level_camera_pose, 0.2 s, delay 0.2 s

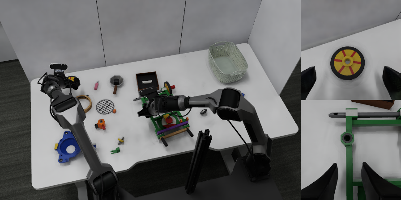R 3 1146 767, -19 87 46, 92 -1 38, 34. L -400 1168 953, 9 72 69, 99 1 -15, 99. Camera 1231, 0 81 58, 100 0 0
R501787442481587546592499538034 L400792488509572569599501485099

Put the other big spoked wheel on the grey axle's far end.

R501786442481587546592499538035 L399794489509570571599500487100
